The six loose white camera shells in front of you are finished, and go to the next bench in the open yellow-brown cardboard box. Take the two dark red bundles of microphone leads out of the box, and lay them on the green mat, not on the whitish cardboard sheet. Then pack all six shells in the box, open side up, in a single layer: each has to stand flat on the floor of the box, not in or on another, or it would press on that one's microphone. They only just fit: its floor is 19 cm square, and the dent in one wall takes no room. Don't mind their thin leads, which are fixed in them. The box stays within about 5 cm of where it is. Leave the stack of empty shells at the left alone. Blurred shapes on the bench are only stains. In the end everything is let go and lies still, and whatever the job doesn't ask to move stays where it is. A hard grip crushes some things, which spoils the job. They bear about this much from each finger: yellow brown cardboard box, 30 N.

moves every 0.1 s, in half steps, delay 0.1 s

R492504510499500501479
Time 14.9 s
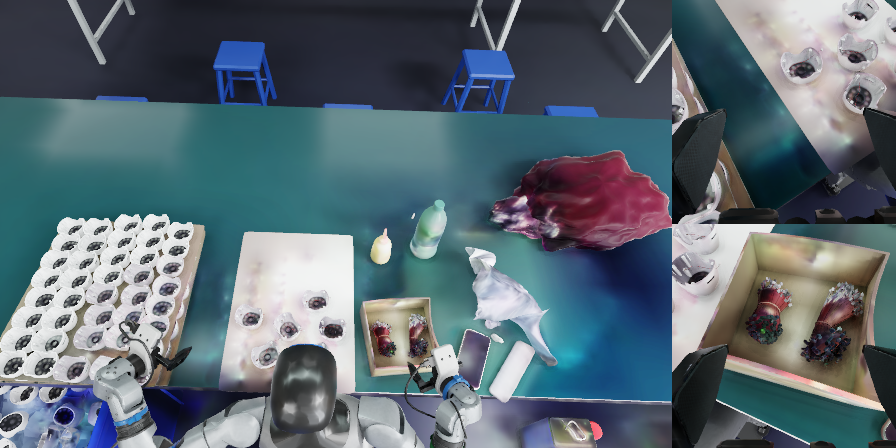C555 R562756333468559574593506536082e561751269 L412738336543558570586499448082e416730273

R486508518497500500479
R481512523497500500489
R481514523494500500500
R482514525e513498520
R483514520494500500500e512496519
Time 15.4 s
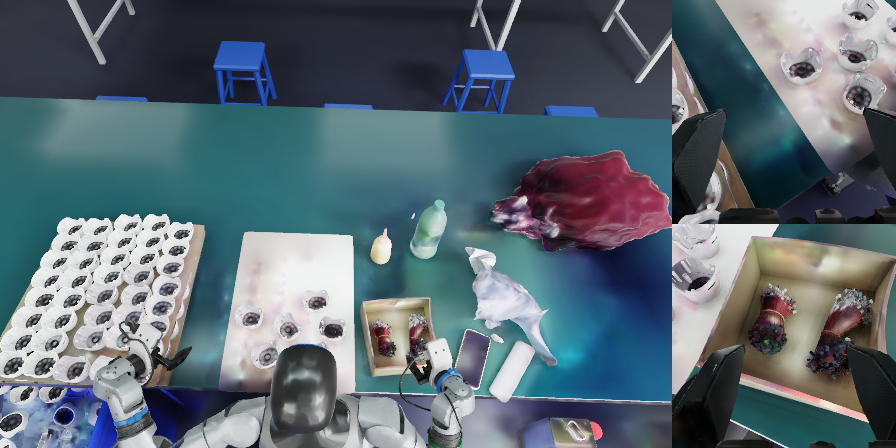C555 R560758337468559574593507535061e563753273 L412738336543558570586499448082e416730273

R476512522494498503500
R479512525
R478512523494500500500
R479514522493500501500
R479514522493500501500
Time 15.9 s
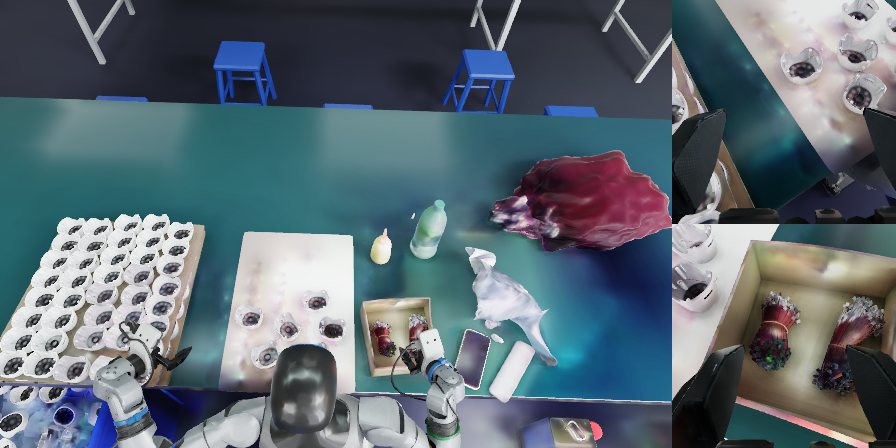C555 R556760343468561572593508535061e564753279 L412738336543558570586499448082e416730273

R482516519494500500500
R481514520494500500500e506498522
R479514522
R474512521494496503500
R476510522494498503500
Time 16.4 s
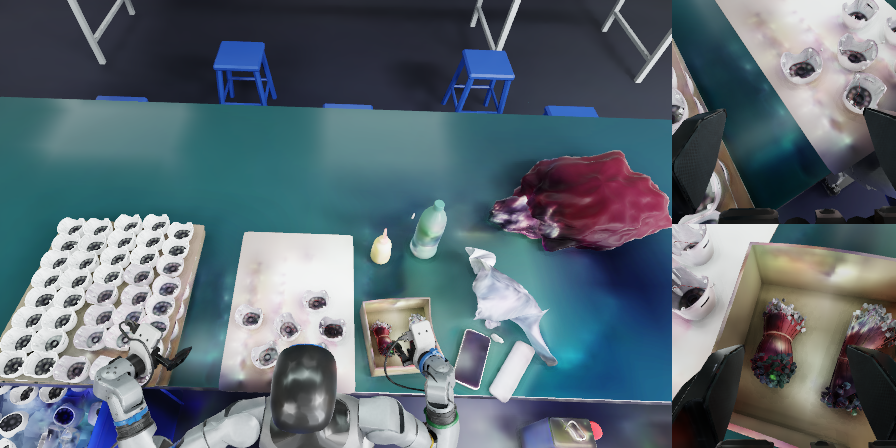C555 R552763348469563571594509533061e565754285 L412738336543558570586499448082e416730273

R478510520494498503500
R478510517
R482508516
R484506515
R485506513497498500500
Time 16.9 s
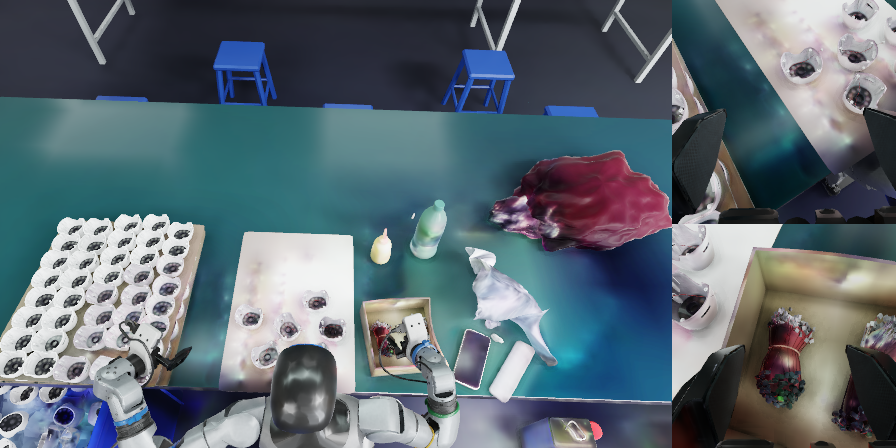C555 R549765352468565569594511533061e566754290 L412738336543558570586499448082e416730273

R485506513
R485504511
R488502511499498501500
R487502509e510488502
R490502509e511484498
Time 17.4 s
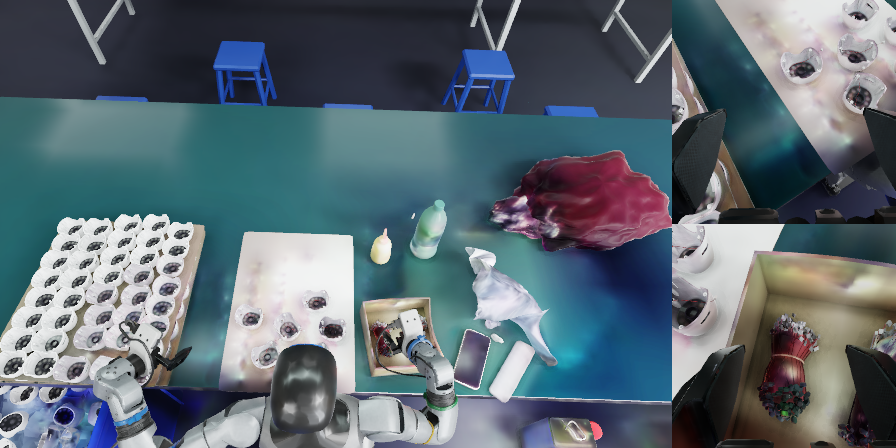C555 R547767355468567568594511533061e566754293 L412738336543558570586499448082e416730273

R488498511
R488498511
R490498509501498501500
R490496509e514478498
R490496509e517472495
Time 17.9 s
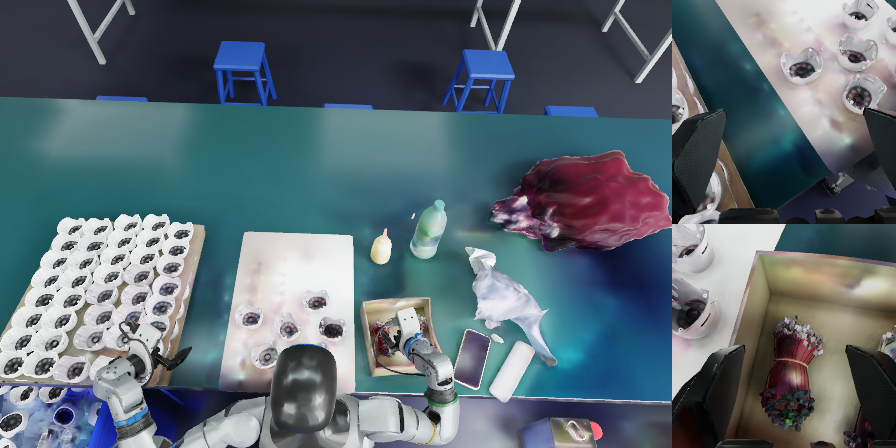C555 R546768356468567567594512533061e567752293 L412738336543558570586499448082e416730273

R490496509
R487496512501498504500
R491496511
R492496510e511478501
R494498508e513476496
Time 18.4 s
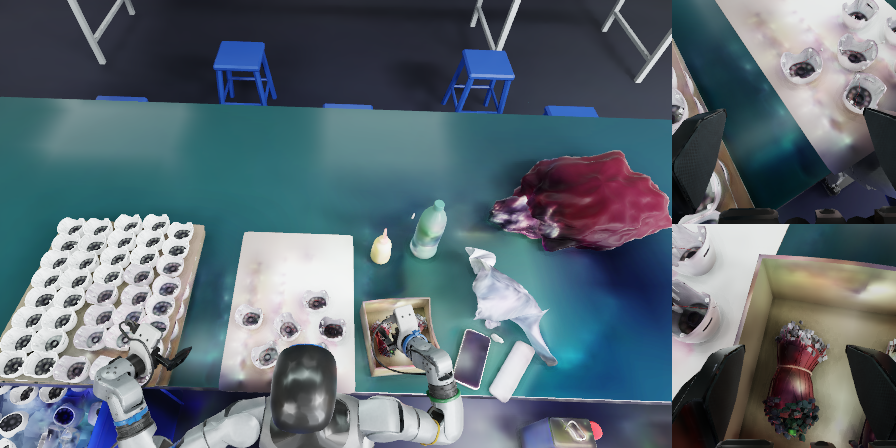C555 R544768358467568566593513533061e569749292 L412738336543558570586499448082e416730273

R491496511
R490494509
R495492507
R497490506
R497490506
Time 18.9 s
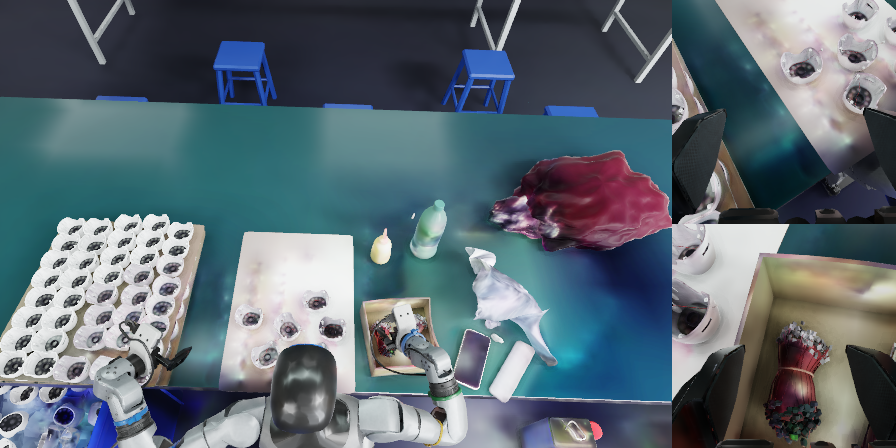C555 R543769358467568565593513533061e571747292 L412738336543558570586499448082e416730273

R497490506
R498492504
R500494503
hold
hold
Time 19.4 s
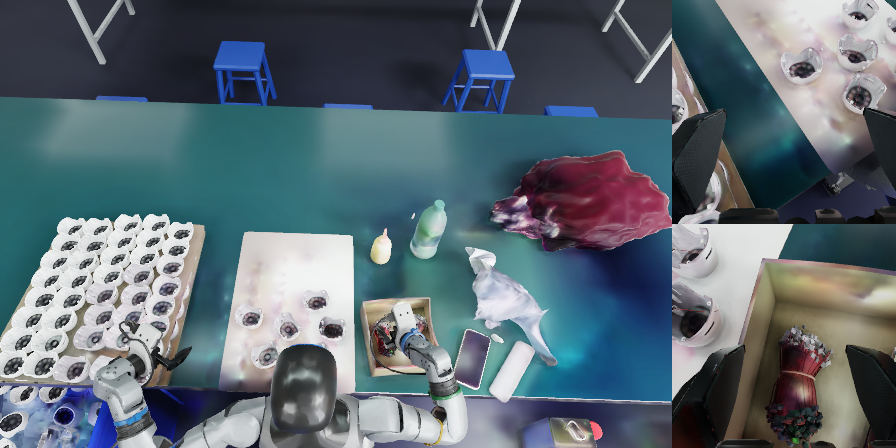C555 R543768359467567566593513534061e571746293 L412738336543558570586499448082e416730273

hold
R500510500494504500500
R499524499489504499500
R495538494483504499500
R495542491480504499500
R495542491480502499500e502494511
R495542491480502499500e502494511
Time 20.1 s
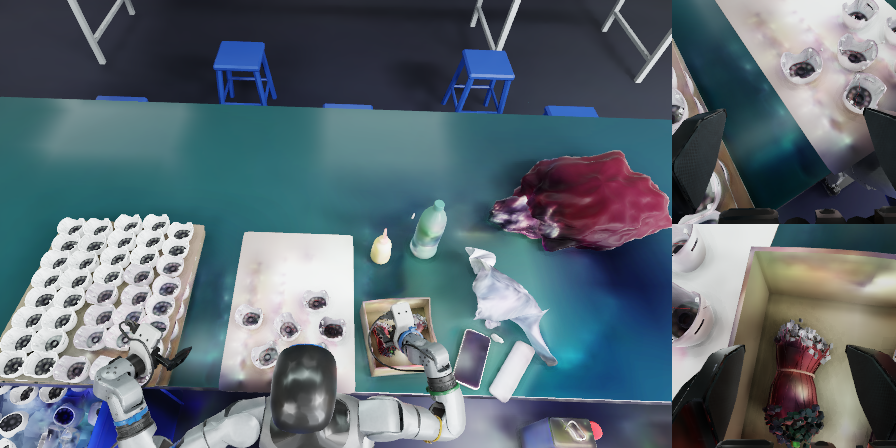C555 R543773360470572562595514529061e570747295 L412738336543558570586499448082e416730273

R495542494482502498500
R494540497483504499500
R495530494487502501500
R496532493489502499500
R496534493489500499500
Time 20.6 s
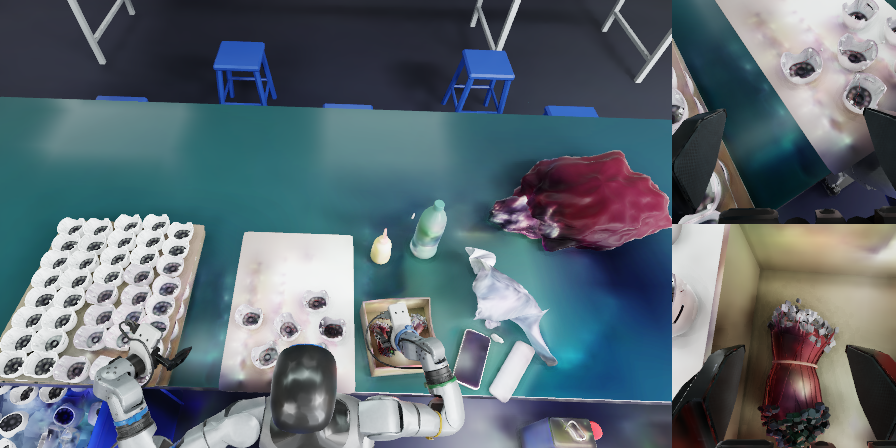C555 R543780359473579555596516525061e570747298 L412738336543558570586499448082e416730273

R499538496489500499500
R502538496489500497500
R500534497492500497500
R499530499494500497500
R499528499
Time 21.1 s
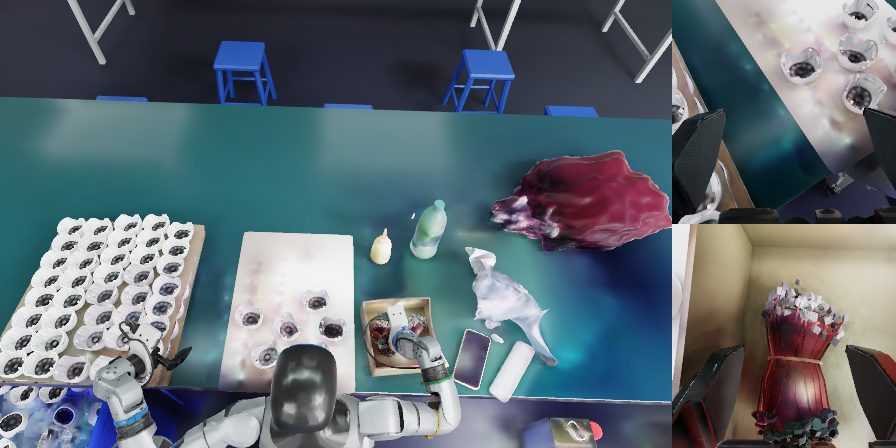C555 R543786359473583550596517523061e569749299 L412738336543558570586499448082e416730273

R497522497
R497516497
R497512497
R497508497
R497506497499498501460
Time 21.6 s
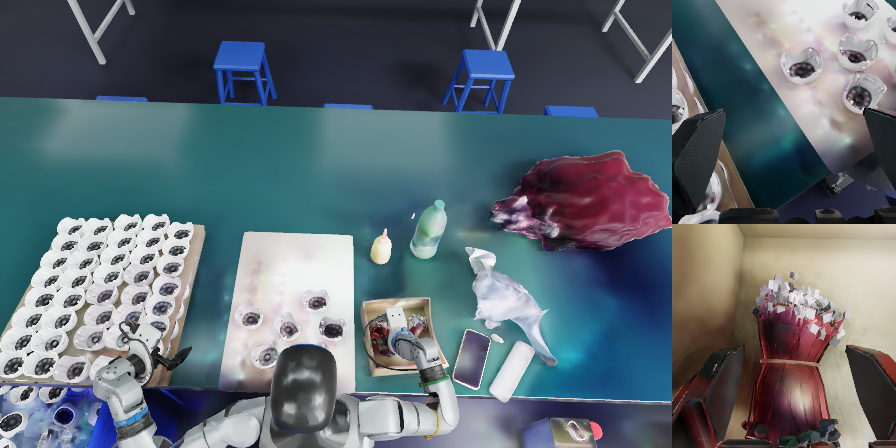C555 R543789359474583549596517523061e568750299 L412738336543558570586499448082e416730273

R497506497499498501460
R497504497500500500460
R497504497499500499460
R497502497499500499460
hold
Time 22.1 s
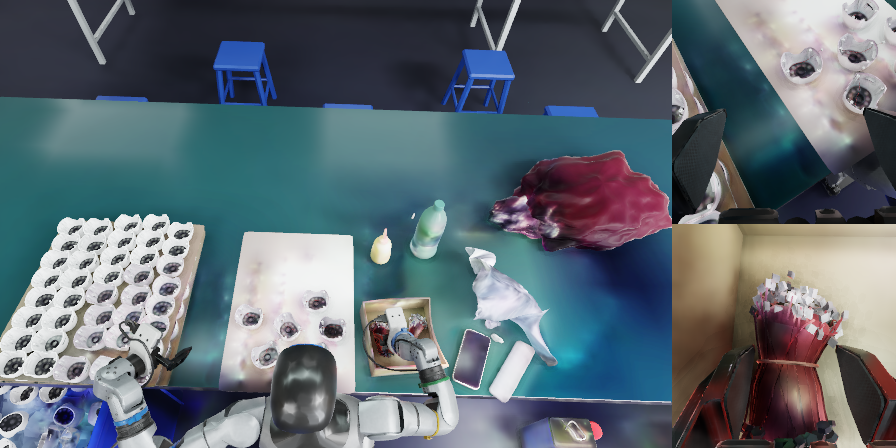C555 R543790359474583549596517522049e568750298 L412738336543558570586499448082e416730273

R497488497501498501490
R497476497
R500466500504498502490
R501460504507500502490
R500458506507500502490
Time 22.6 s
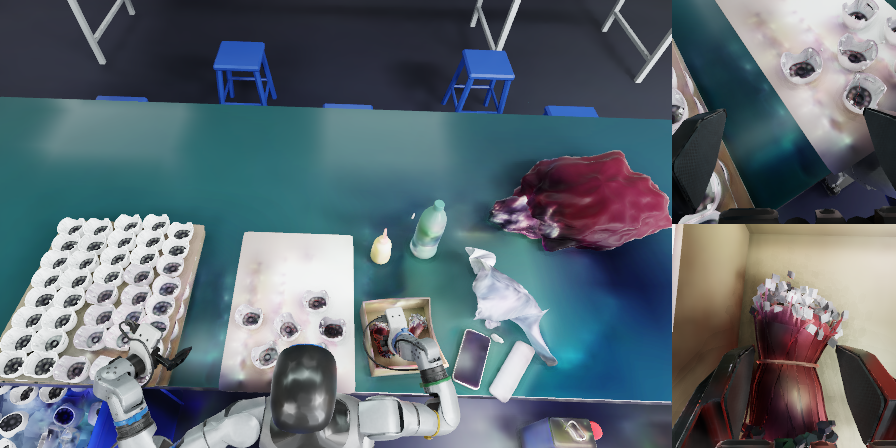C555 R543787358474583549596517524049e569749298 L412738336543558570586499448082e416730273

R500468506506500503490
R498468507510498502490e510482496
R500464508515498502490
R498456510520498504490
R497456511518498505490
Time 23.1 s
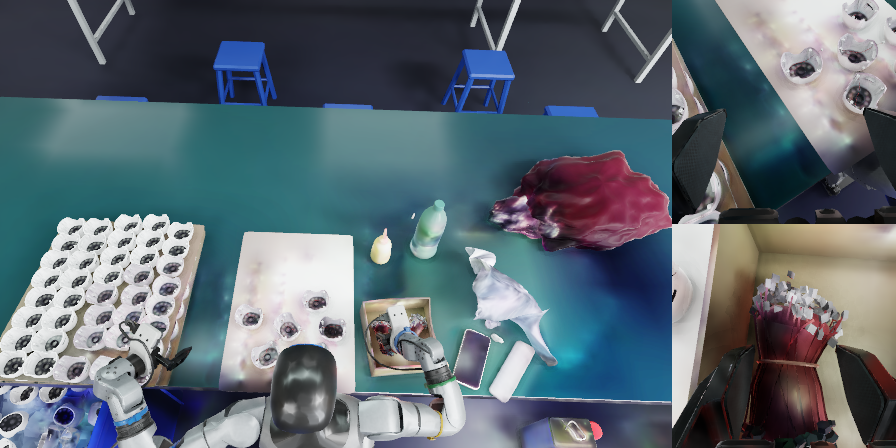C555 R543781357473581552595515526049e570746297 L412738336543558570586499448082e416730273

R499462511517498504490
R498464513514496503490
R501462516515496502490
R505458520517496501490
R505456520518496502490
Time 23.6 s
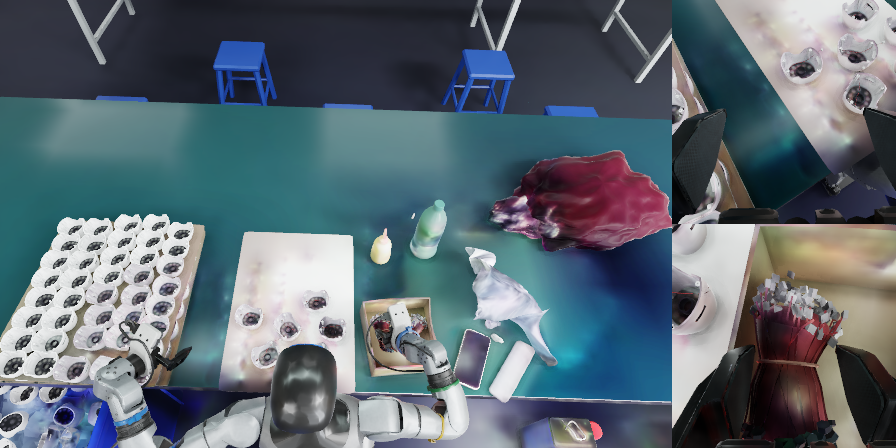C555 R542775358468575558594516532049e571744295 L412738336543558570586499448082e416730273

R506460519515496502490
R505472514511500501490
R505484512507502499490
R504488510506502500490
R505490509
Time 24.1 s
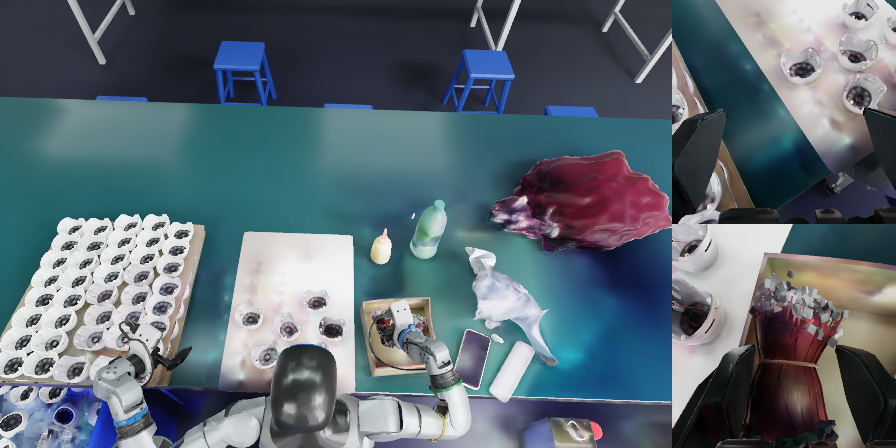C555 R542770360466571561593515535049e572743295 L412738336543558570586499448082e416730273

R504490507
R505490509504504499490
R505494506
R501496504
hold
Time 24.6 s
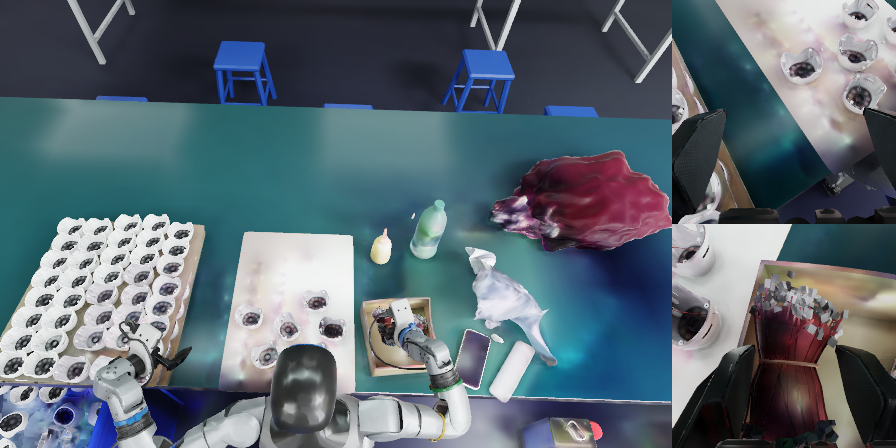C555 R542769361467570563593514534049e572743296 L412738336543558570586499448082e416730273

hold
hold
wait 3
R504496510
R506492522
R506494527
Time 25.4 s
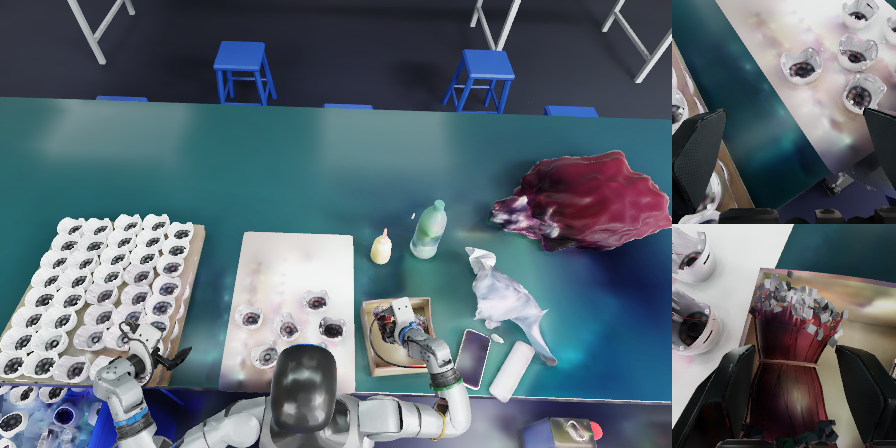C555 R542768363466569564593514534049e572743297 L412738336543558570586499448082e416730273

R509500524
R512502525
R513502526
R510504520
R512504519
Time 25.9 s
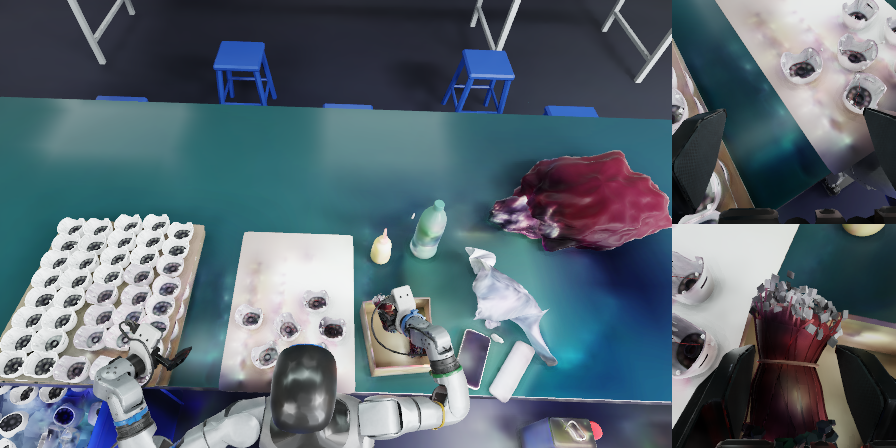C555 R543765369465569564593515535048e572740303 L412738336543558570586499448082e416730273

R510502523
R513500529499502496490
R513502529497504494490
R513502529497504494490
R510502529499504496490
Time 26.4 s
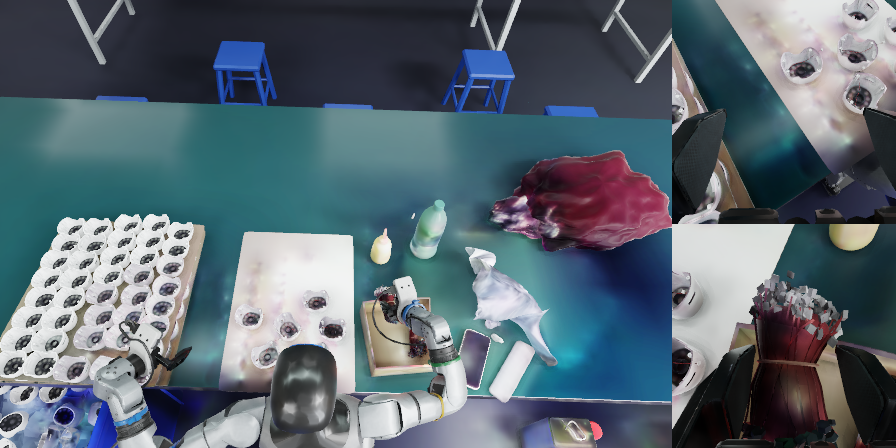C555 R545764376466569564593514534048e571739308 L412738336543558570586499448082e416730273

R509506519
R509506522497506494490
R509502527499510493490
R510502532500512492490
R513508529499512490490
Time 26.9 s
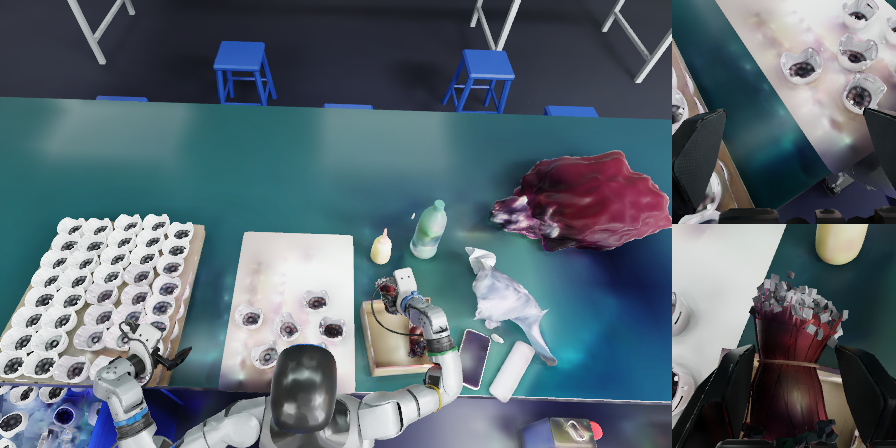C555 R546763382471570566595512530048e569738313 L412738336543558570586499448082e416730273

R513506532501512489490
R513504532501512489490
R509504522498508491490
R509504522498510491490
R509504524499510490490
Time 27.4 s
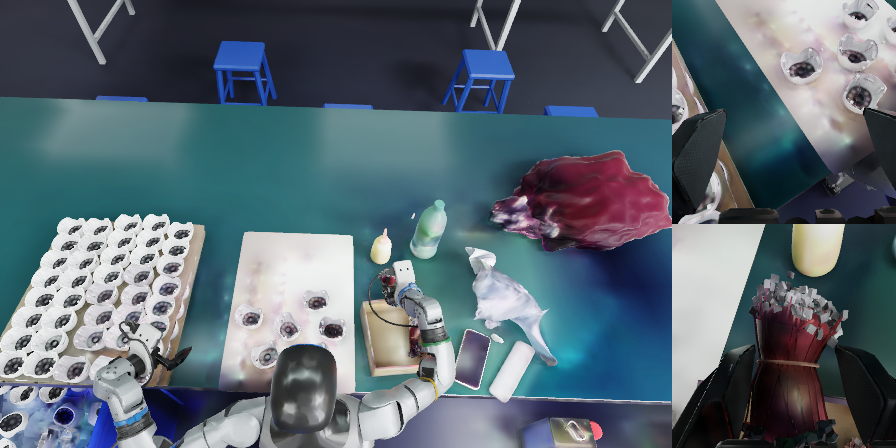C555 R548764388480571568597507522048e566738319 L412738336543558570586499448082e416730273

R510504532501512489490
R511502533501512489490
R510502534502512490490
R513500535503512489490
R509500524502508490490
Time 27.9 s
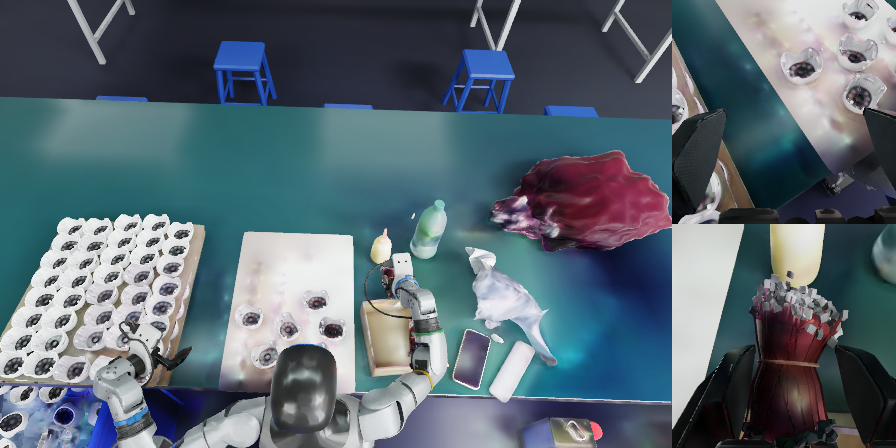C555 R549764394489572569599502513048e562737324 L412738336543558570586499448082e416730273

R509500524502508490490
R507500529502510490490
R507500534503512489490
R510502534502512487490
R510502534502512487490
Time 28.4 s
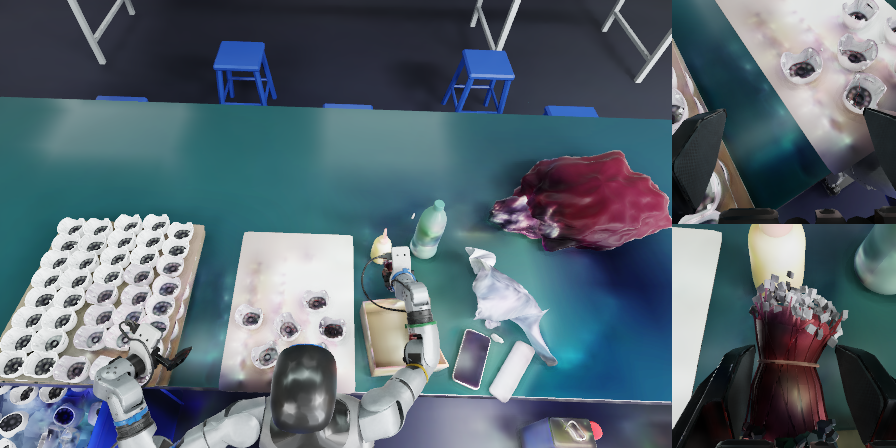C555 R551765400498571570600498505048e558736328 L412738336543558570586499448082e416730273

R510502534502512487490
R509510524501506489490
R508520515498502491490
R502526509496500493490
R497526508497498494490
